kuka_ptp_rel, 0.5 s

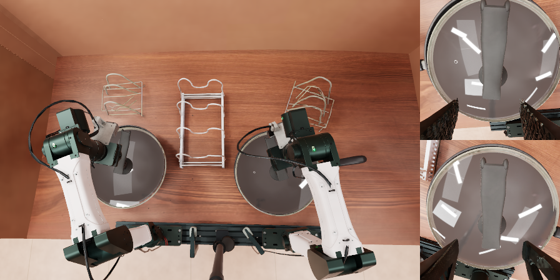R joints 13 89 90 -86 -1 -9, 275 -186 235, 8 5 -100, 36 -93 -1, 62. L joints 22 93 94 -87 0 32, 273 362 236, 7 3 -100, -17 -99 -4, 61. Camera 151 0 1019, 22 5 -98, 2 -100 -5

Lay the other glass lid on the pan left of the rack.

R: GRIP(62.4)
L: PTP_REL {A1 0.08, A2 -0.20, A3 -0.43, A4 0.07, A5 0.18, A6 0.05}
L: GRIP(61.5)
